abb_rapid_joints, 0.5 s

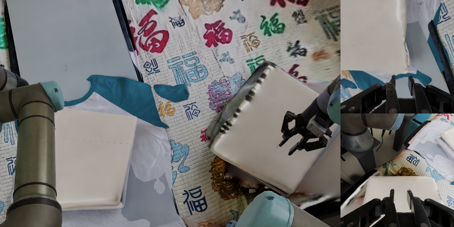R joints 39 -92 111 -80 -81 -1, 335 -386 225, -18 48 -86, 80 58 16, 30. L joints 86 -61 83 -117 -107 23, 690 265 187, 6 -29 -96, 46 86 -23, 29. Camera 91 35 1300, 37 -11 -92, -29 -96 0
T_ROB_R: MoveAbsJ [38.6,-91.6,110.6,-80.3,-81.3,-1.0], vmax, fine, tool0;
T_ROB_R: g_MoveTo 29.5;
T_ROB_L: MoveAbsJ [86.3,-61.4,83.0,-116.9,-107.1,23.5], vmax, fine, tool0;
T_ROB_L: g_MoveTo 29.3;

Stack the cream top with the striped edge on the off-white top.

T_ROB_R: MoveAbsJ [24.9,-95.4,113.2,-79.5,-86.7,-8.1], vmax, fine, tool0;
T_ROB_R: g_MoveTo 30.0;
T_ROB_L: g_MoveTo 30.0;
